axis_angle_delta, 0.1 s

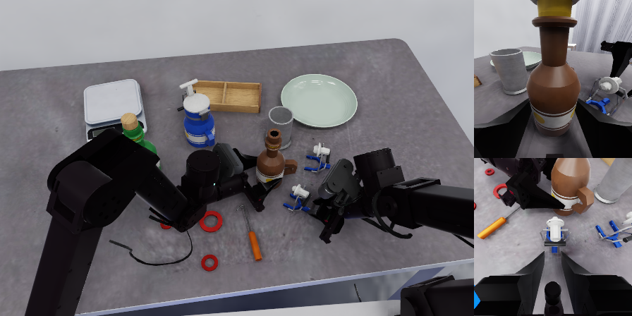R 249 -186 35, 40 49 -77, 78 -63 0, 28. L 352 -103 39, 38 -90 -22, -92 -39 1, 62. Camera -117 14 717, 60 -6 -80, -10 -100 0

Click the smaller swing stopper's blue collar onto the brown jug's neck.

right position: 0.0 0.0 0.0; rotation: -0.47 0.85 0.25 0.1; gripper: 2.8
left position: -0.1 0.0 -0.2; rotation: 0.60 0.65 -0.47 0.2; gripper: 2.1
